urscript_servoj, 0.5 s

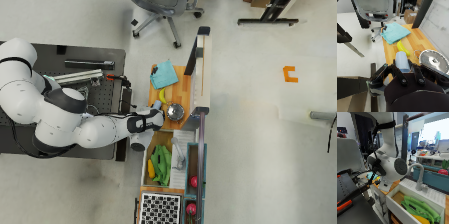R joints -40 67 27 -108 47 150 28, 522 39 32, 13 74 -66, 99 -17 0, 46. Camera 620 -272 1318, -2 22 -98, 99 10 0
servoj([-0.6918, 1.1663, 0.4688, -1.8922, 0.8287, 2.6182, 0.4922])
rq_move(123)

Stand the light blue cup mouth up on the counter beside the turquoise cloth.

servoj([-0.4371, 0.8697, 0.3650, -2.0549, 0.7187, 2.7274, 0.7144])
rq_move(238)
